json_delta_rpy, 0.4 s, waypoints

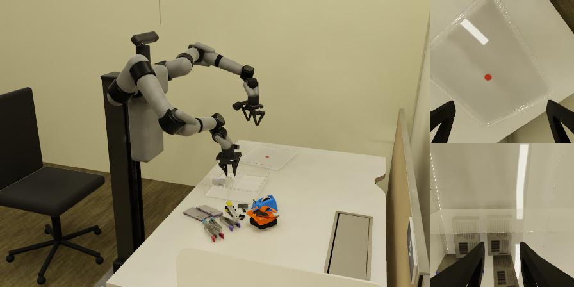R 366 62 53, 9 10 -99, 99 4 9, 35. L 362 413 196, 0 0 -100, -71 70 0, 89. Camera 943 -1638 850, -34 88 -34, 93 36 0

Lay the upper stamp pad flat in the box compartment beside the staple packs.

{"right": {"position": {"x": 2.4, "y": -9.7, "z": 57.1}, "rotation": {"roll": -1.6, "pitch": 0.2, "yaw": 3.3}, "grip": 0.83}, "left": {"position": {"x": 0.0, "y": 0.1, "z": 0.0}}}
